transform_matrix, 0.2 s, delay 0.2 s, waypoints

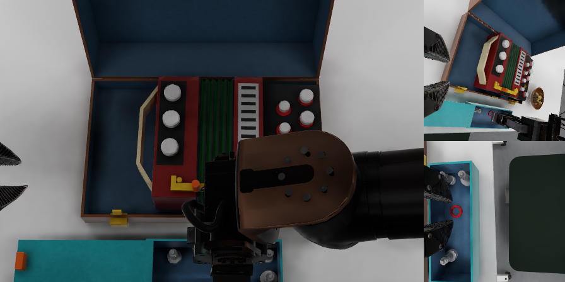R 313 -8 37, 0 0 -100, -2 100 0, 26. L 380 248 155, 23 -70 -68, -95 -32 1, 29. Camera 159 0 861, 36 2 -93, 3 -100 -1
right matrix: -1.000 -0.022 0.001 0.313 -0.022 1.000 -0.001 -0.008 -0.001 -0.001 -1.000 0.037; gripper: 0.026
left matrix: 0.223 -0.947 0.233 0.380 -0.642 -0.322 -0.695 0.248 0.733 0.006 -0.680 0.155; gripper: 0.029

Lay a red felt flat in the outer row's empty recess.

right matrix: -1.000 -0.025 -0.001 0.312 -0.025 1.000 -0.002 -0.009 0.001 -0.002 -1.000 0.021
left matrix: 0.230 -0.944 0.236 0.380 -0.644 -0.330 -0.691 0.248 0.730 0.007 -0.684 0.155; gripper: 0.030
